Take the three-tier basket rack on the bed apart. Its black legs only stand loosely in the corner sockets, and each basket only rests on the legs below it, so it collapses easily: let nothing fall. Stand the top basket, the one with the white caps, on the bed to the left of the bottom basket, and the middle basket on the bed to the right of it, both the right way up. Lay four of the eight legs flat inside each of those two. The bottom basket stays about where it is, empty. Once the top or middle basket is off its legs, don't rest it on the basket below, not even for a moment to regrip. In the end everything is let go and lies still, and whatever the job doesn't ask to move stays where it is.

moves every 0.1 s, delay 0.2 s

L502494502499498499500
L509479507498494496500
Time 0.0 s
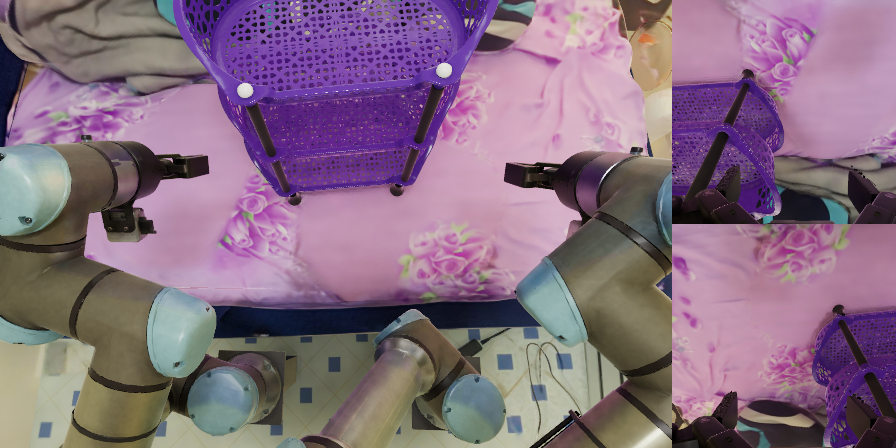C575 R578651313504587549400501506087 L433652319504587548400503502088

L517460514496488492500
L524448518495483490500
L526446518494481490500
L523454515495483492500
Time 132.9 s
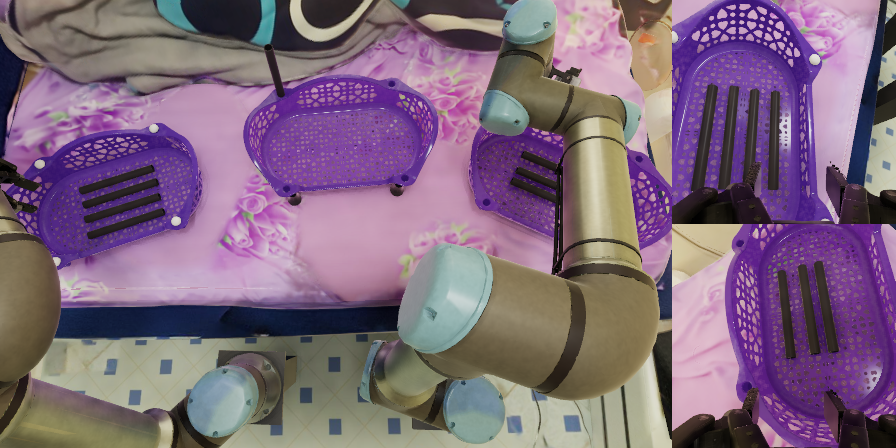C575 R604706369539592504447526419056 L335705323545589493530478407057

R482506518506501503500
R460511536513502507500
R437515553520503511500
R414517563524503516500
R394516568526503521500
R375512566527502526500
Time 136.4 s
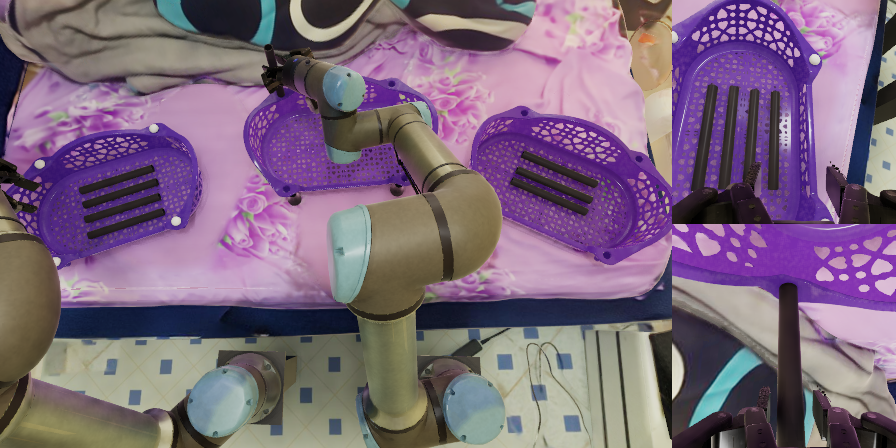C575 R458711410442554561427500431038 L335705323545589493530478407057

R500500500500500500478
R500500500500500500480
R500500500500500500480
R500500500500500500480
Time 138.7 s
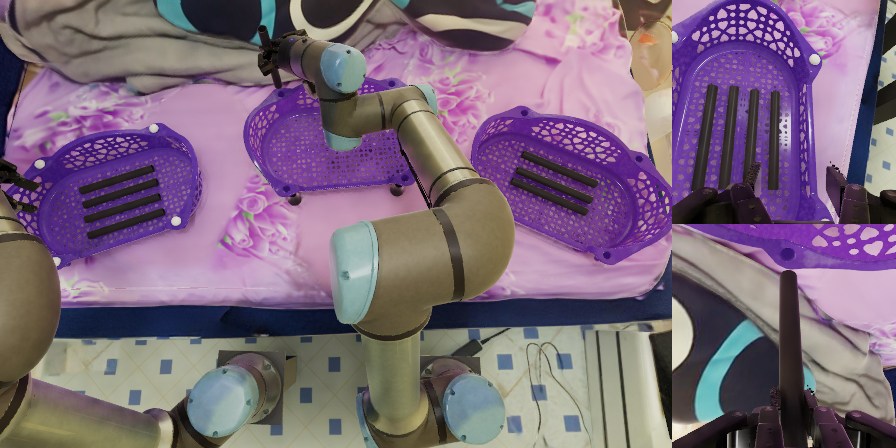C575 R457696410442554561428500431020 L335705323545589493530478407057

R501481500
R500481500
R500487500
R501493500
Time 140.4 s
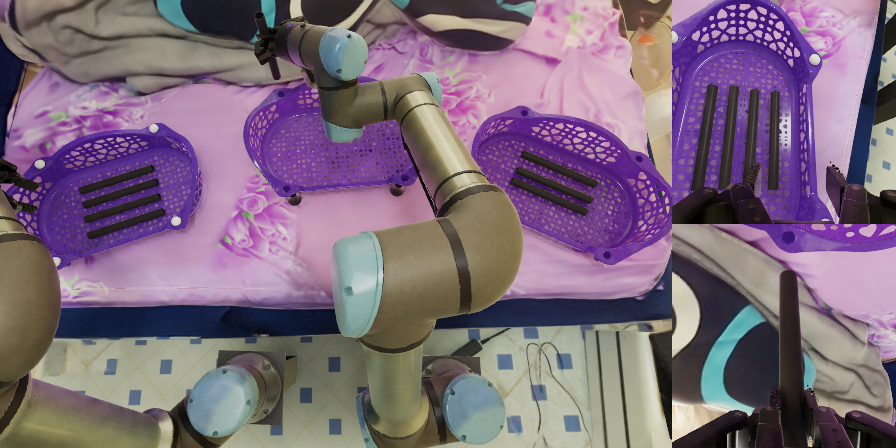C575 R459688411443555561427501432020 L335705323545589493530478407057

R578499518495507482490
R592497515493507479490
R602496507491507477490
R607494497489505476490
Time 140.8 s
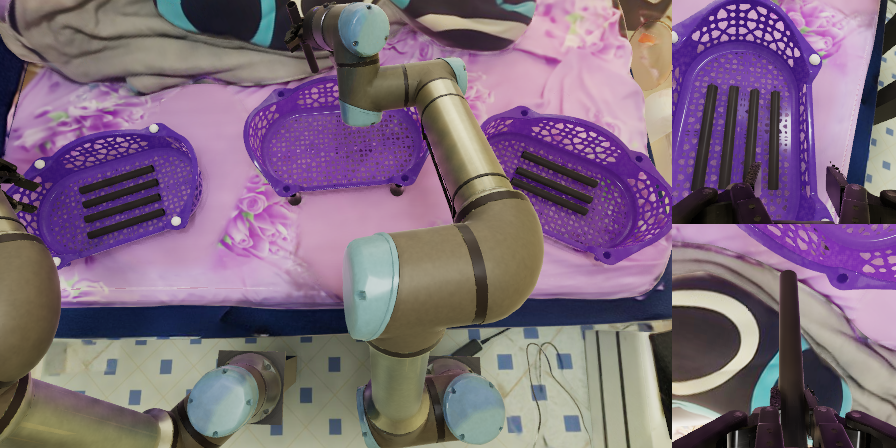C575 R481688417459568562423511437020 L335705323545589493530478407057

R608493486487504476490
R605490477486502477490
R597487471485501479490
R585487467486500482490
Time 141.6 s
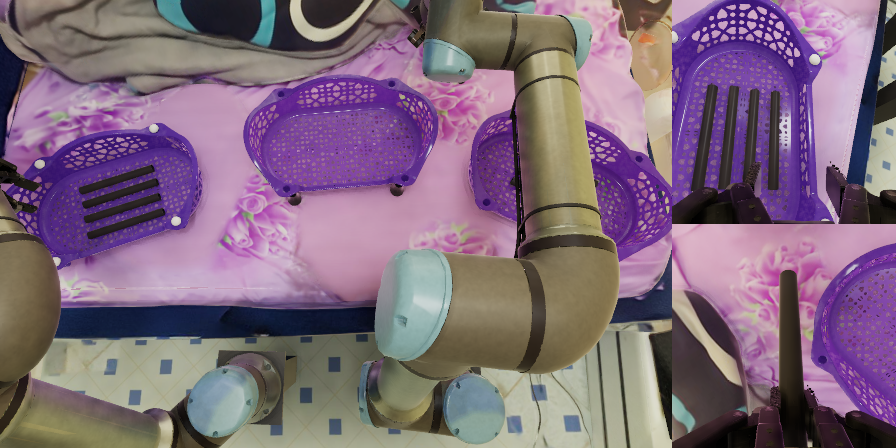C575 R550681403506593536430530435020 L335705323545589493530478407057

R503499499
hold
hold
hold
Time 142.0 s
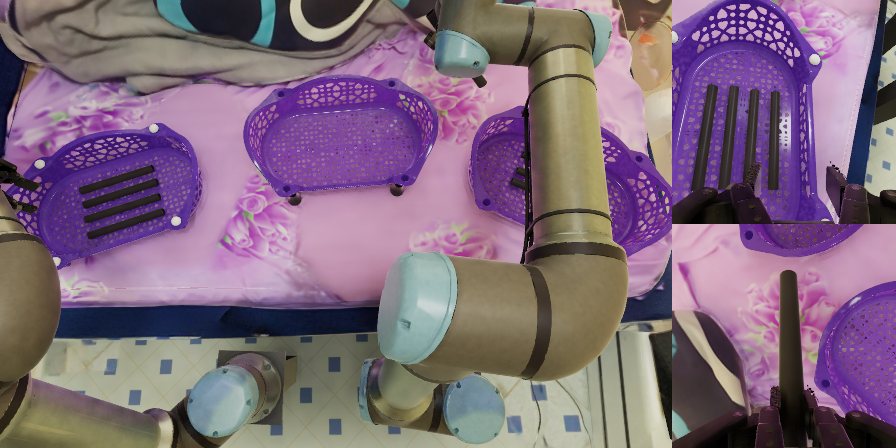C575 R555680400510594532432530433020 L335705323545589493530478407057

R510510497498500498490
R537537485492499493490
R573573465482497487490
R602601440472495483490
R572571454479496488490
R575573438476494489490
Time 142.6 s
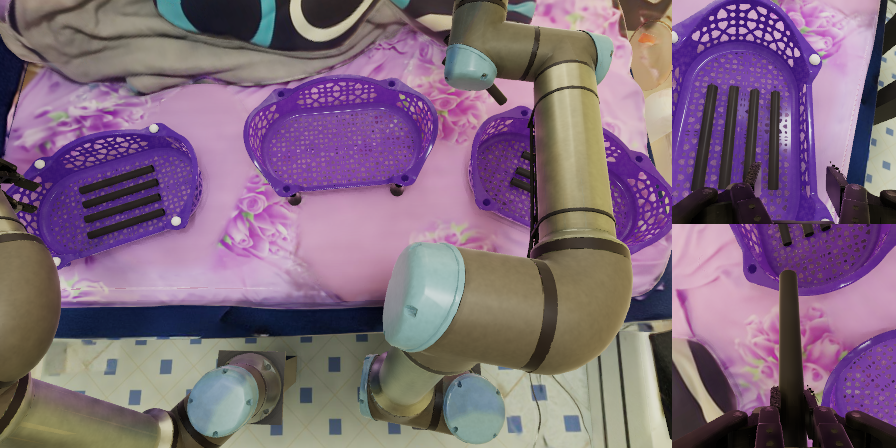C575 R572696392519596519437527427020 L335705323545589493530478407057

R580579418470492490490
R569569426473493492490
R557557424474493495490
R550551419473492497490
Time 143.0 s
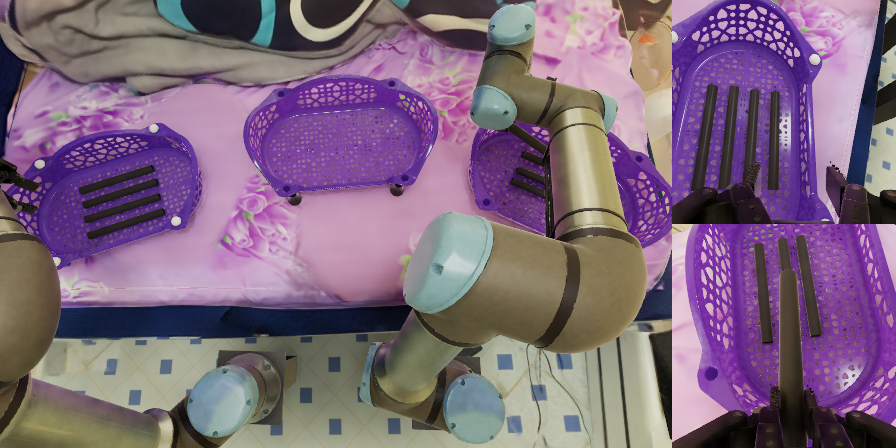C575 R602724366533594489446509416020 L335705323545589493530478407057

R556557401468491497490
R532533436479494499490
R513515470490497500490
R502505493497499501490
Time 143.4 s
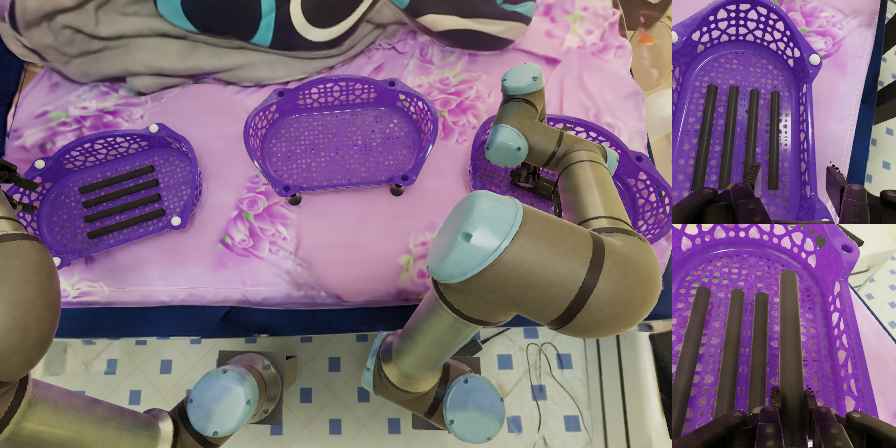C575 R620742337540584462455482413020 L335705323545589493530478407057

R499502499
R499502499
hold
hold
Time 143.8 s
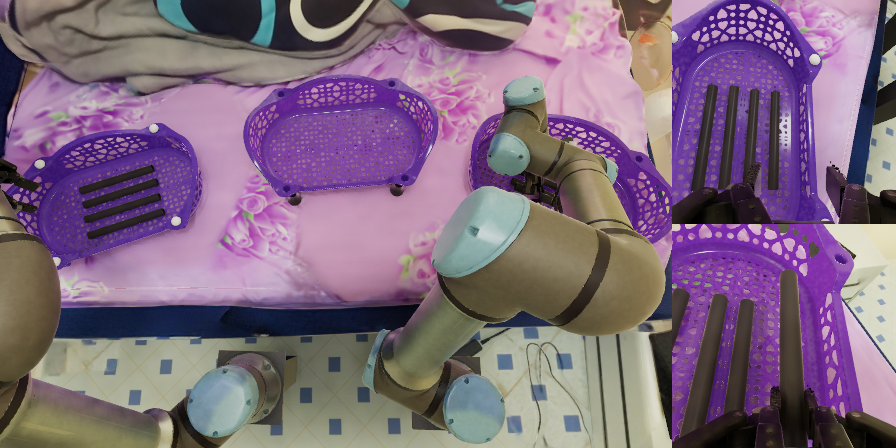C575 R622744333540582459456477413020 L335705323545589493530478407057

hold
R500507499
R500513500
R500517500
R500518500
R499518499
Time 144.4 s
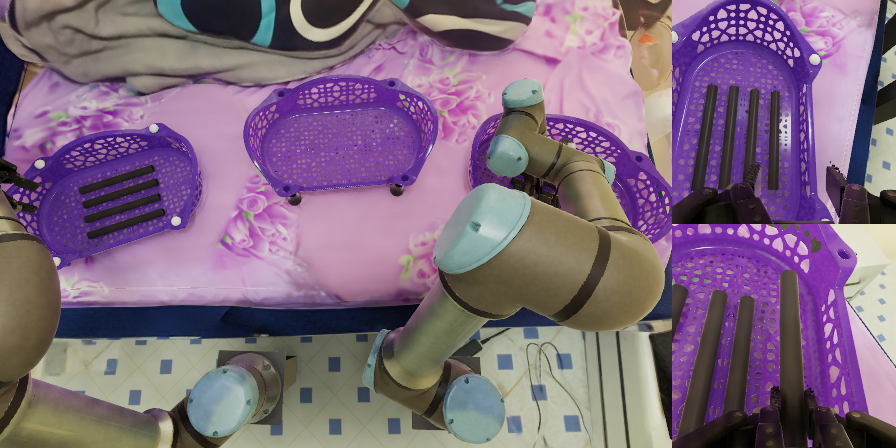C575 R622747333540582459456477413020 L335705323545589493530478407057

R499517499
R499517499
R500516500
R500511500
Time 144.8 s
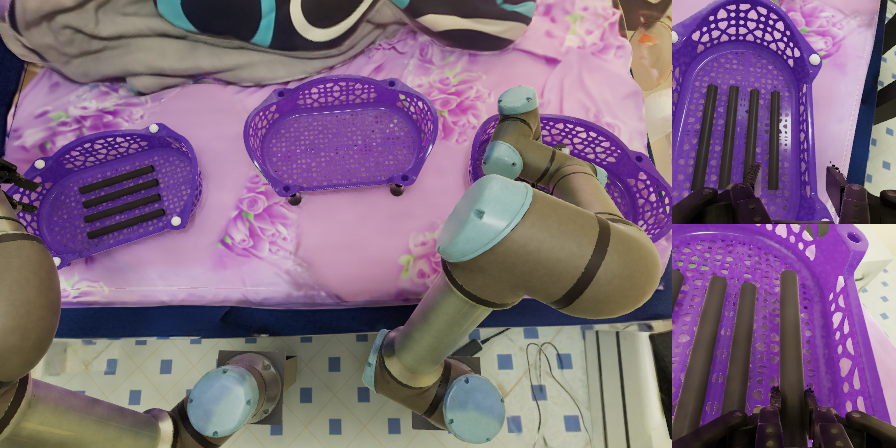C575 R622753333540582459456477413020 L335705323545589493530478407057

R500505500
R499501499500500500514
R499501499500500500513
R500500500500500500513
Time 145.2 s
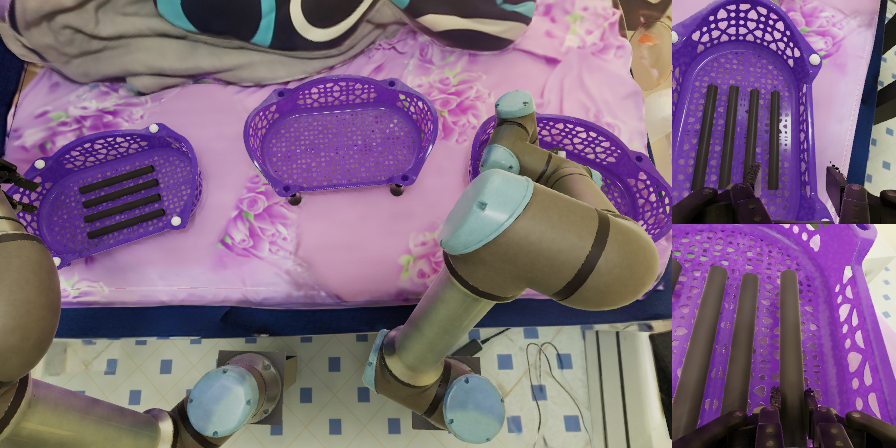C575 R622756333540582459456477413020 L335705323545589493530478407057

R500499501500500500508
hold
hold
R500493500500500500523
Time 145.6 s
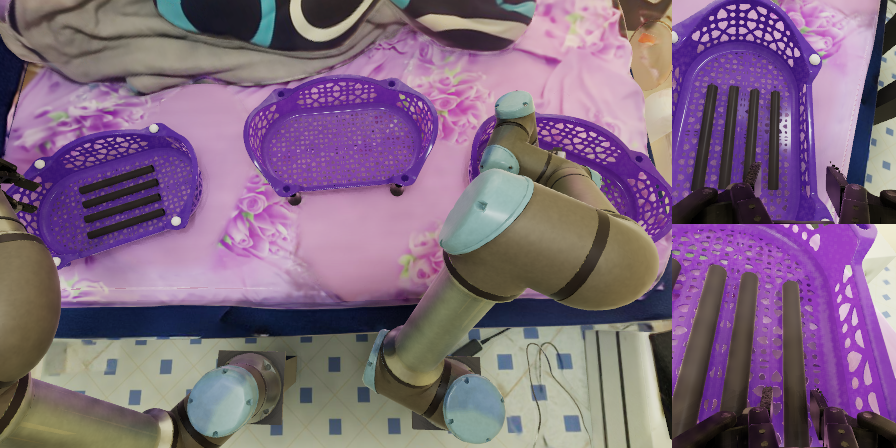C575 R622757333540582458456477413033 L335705323545589493530478407057

R500487500500500500523
R500482500500500500522
R500482501500500500510
R500482501
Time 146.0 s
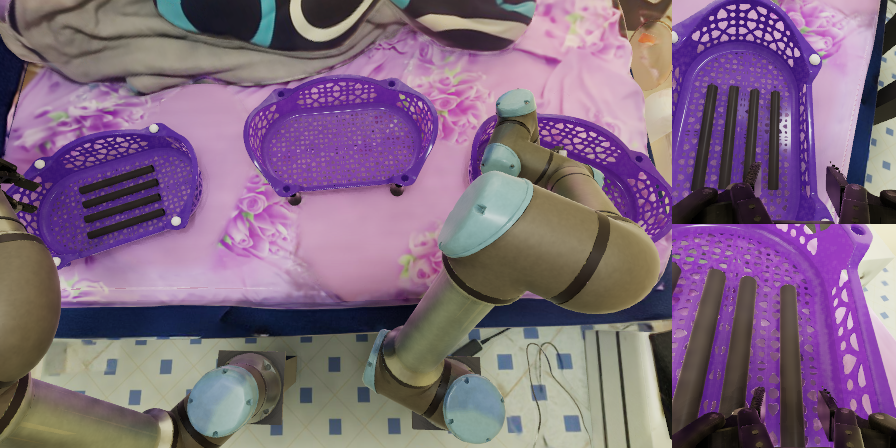C575 R622754333540582458456477413051 L335705323545589493530478407057

R500482501
R500482501
R500483501
R500489501
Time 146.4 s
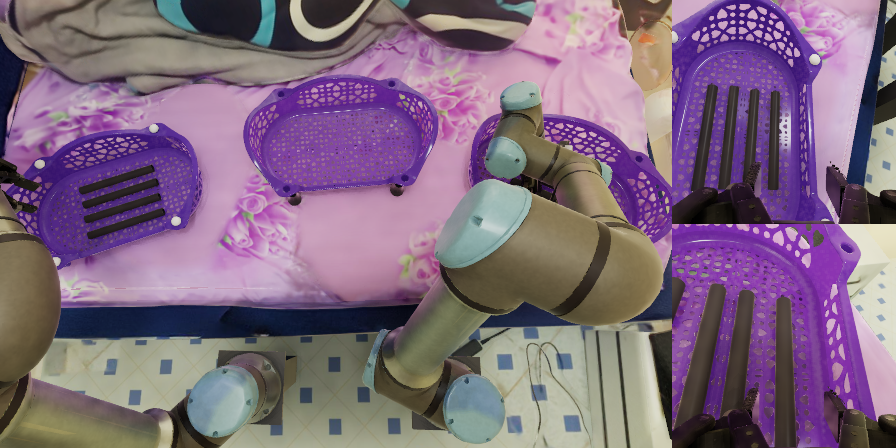C575 R622748333540582458456476413056 L335705323545589493530478407057

R500495500
hold
hold
R499491504
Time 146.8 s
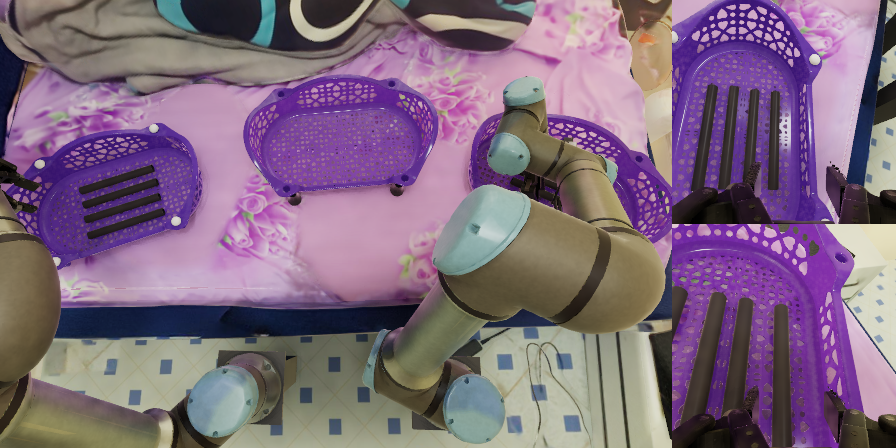C575 R622745333540582458456476413056 L335705323545589493530478407057

R495471513
R488443523
R481421527
R476413523
R477421516
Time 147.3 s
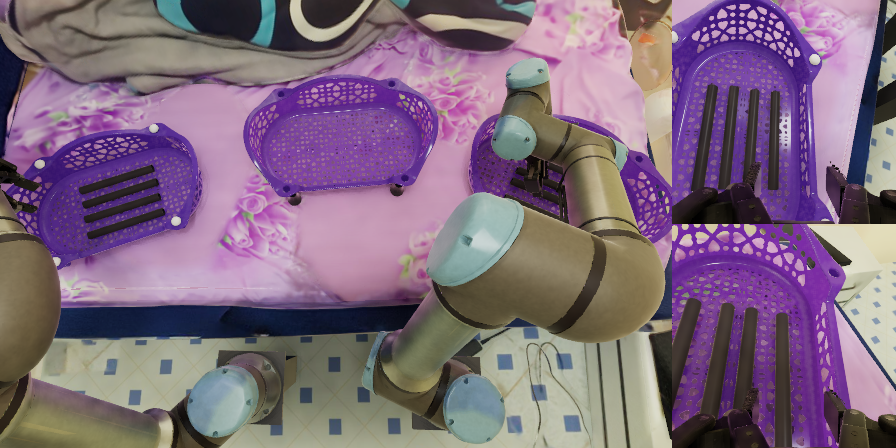C575 R620732338540582458456476413056 L335705323545589493530478407057

R482444508
R491473503
R497492501
hold
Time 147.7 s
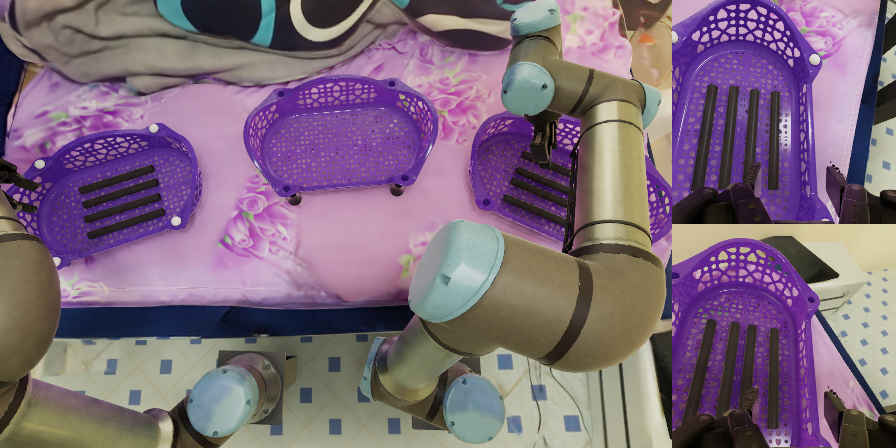C575 R613707343540582458456477413056 L335705323545589493530478407057

hold
hold
hold
hold
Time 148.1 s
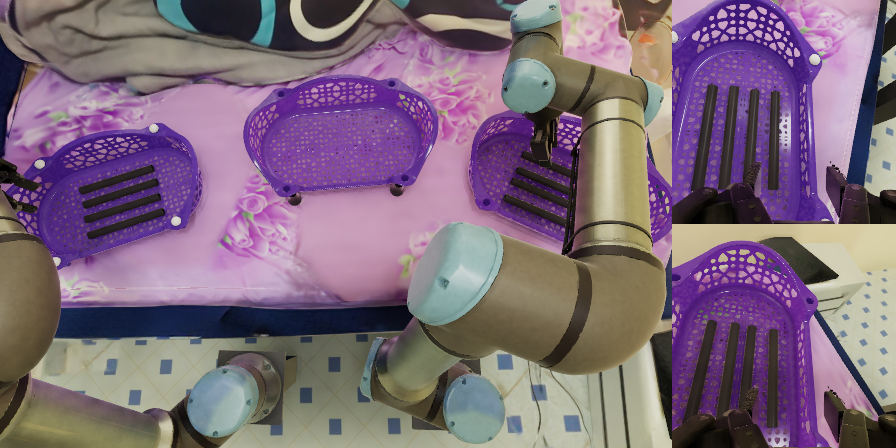C575 R612706343540582458456477413056 L335705323545589493530478407057

hold
hold
hold
hold
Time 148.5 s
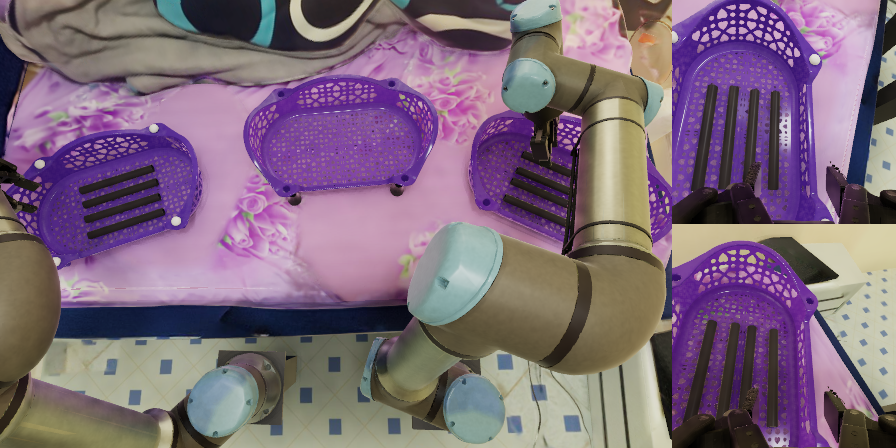C575 R612706343540582458456477413056 L335705323545589493530478407057

hold
hold
hold
hold
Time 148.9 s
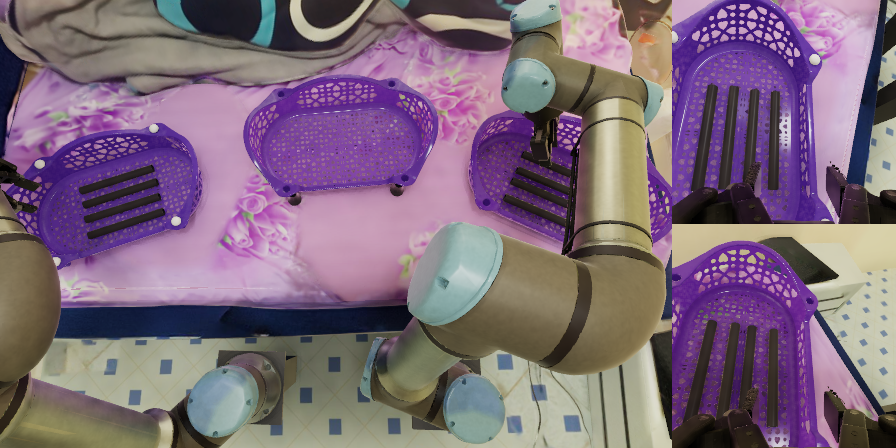C575 R612706343540582458456477413056 L335705323545589493530478407057

done
